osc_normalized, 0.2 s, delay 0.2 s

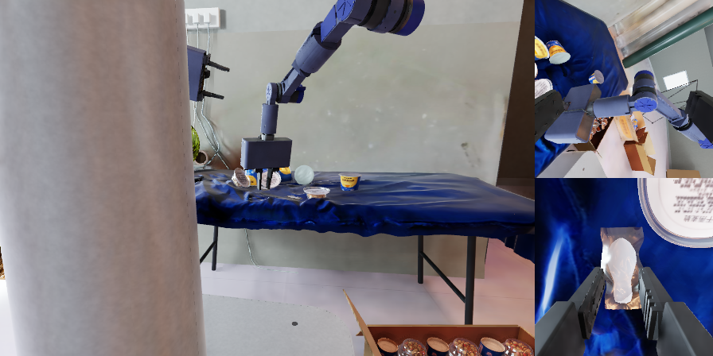R 462 -30 27, 15 11 -98, 57 -82 0, 23. L 474 102 340, 24 -93 -27, -36 -34 87, 81. Camera -411 -202 217, 97 18 -18, 18 -98 0

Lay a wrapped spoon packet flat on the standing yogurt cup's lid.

[0.059, -0.237, 0.174, -0.002, 0.001, 0.000, 0.54, 0.000, 0.000, 0.000, 0.000, 0.000, 0.000, -0.99]
